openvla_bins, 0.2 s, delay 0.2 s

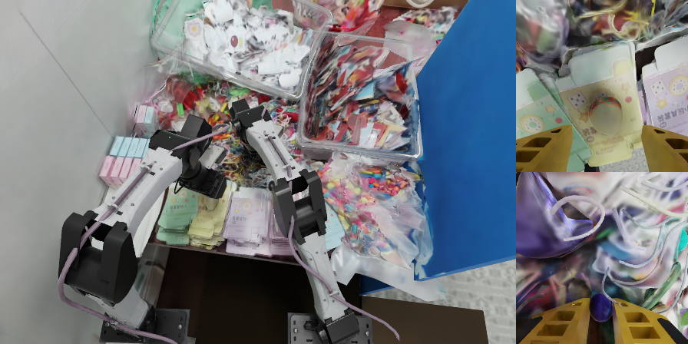R 26 -32 971, 24 33 91, 89 30 -34, 16. L -132 41 844, 18 37 91, 91 29 -30, 52. Camera 914, 2 -40 -91

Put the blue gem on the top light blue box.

127 127 123 127 128 128 32 128 128 128 128 128 128 142
